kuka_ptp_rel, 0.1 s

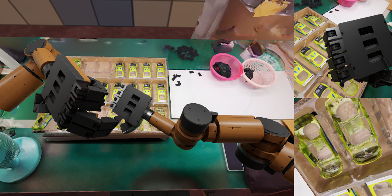R joints 156 -106 23 58 166 38 49, 400 113 132, 8 -11 -99, -94 -33 -4, 4, tips -96 -84 138, -81 -91 135, -50 -97 130, -37 -90 43, -19 -109 34. L joints -143 -57 -48 65 -159 -99 -58, 305 167 357, 1 -49 -87, -26 -84 47, 67, tips -95 70 152, -115 139 154, -91 159 152, -37 90 43, -19 109 34. Camera 180 44 776, 41 -4 -91, -3 -100 3

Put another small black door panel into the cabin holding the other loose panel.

R: PTP_REL {A1 0.13, A2 0.02, A3 -0.19, A4 -0.01, A5 -0.02, A6 0.04, A7 0.07}
R: GRIP(3.9)
L: GRIP(66.2)
